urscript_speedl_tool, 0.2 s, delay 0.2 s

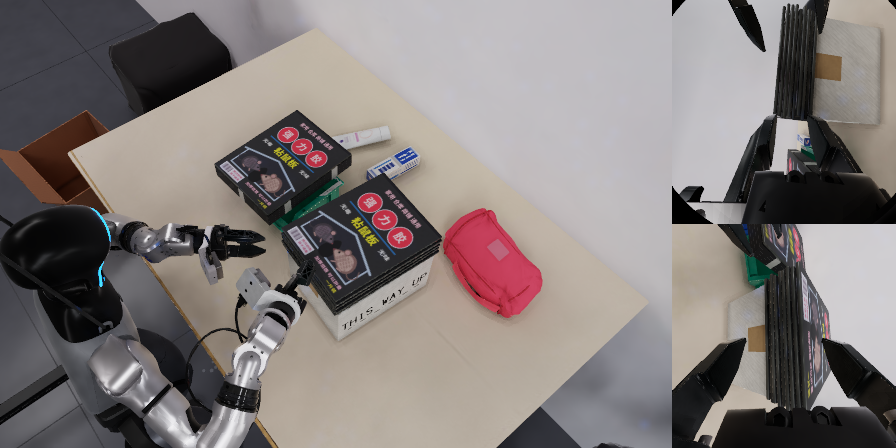R -67 964 510, 23 45 86, 51 -81 29, 82. L -146 978 594, 100 6 -3, -6 99 -12, 33. Camera 1151, 0 84 55, 100 0 0

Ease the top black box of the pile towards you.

speedl(in_tool([-0.006, 0.010, 0.012, -0.10, -0.08, -0.13]), a=5) # right
rq_move(0) # right
speedl(in_tool([0.019, 0.003, 0.023, 0.06, 0.03, 0.18]), a=5) # left
rq_move(152) # left
